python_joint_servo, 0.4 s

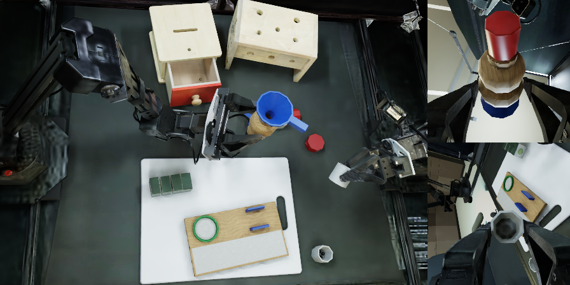R joints 31 -45 68 95 -20 -18, -90 -183 198, -15 90 -41, 44 -31 -84, 35. L joints 11 33 36 -159 103 -9, 7 -19 218, -21 -82 54, 97 -26 -1, 52. Camera -252 200 863, 32 -18 -93, -6 -98 17
right.servo_j([0.542, -0.779, 1.191, 1.656, -0.357, -0.323])
right.gripper.move(0.035)
left.servo_j([0.186, 0.570, 0.630, -2.776, 1.793, -0.160])
left.gripper.move(0.052)

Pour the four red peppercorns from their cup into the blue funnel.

right.servo_j([0.722, -0.552, 1.154, 1.794, -0.593, -0.550])
right.gripper.move(0.023)
left.gripper.move(0.039)
